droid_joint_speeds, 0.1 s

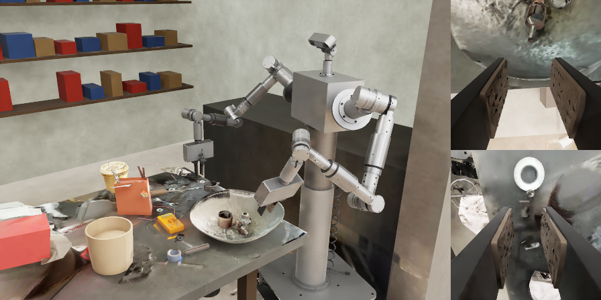R joints 129 -84 -95 -80 34 109 -75, 470 -291 38, 0 1 -100, 98 22 0, 20. L joints 66 89 -109 -106 -52 112 51, 435 417 177, 14 -48 -86, -96 -26 -1, 32. Camera 1018 1616 884, -32 -88 -34, -94 34 0

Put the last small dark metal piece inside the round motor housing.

[-0.01, -0.01, -0.01, 0.02, -0.01, -0.01, 0.00, 0.74, 0.00, 0.00, 0.00, 0.00, 0.00, 0.00, 0.00, 0.59]
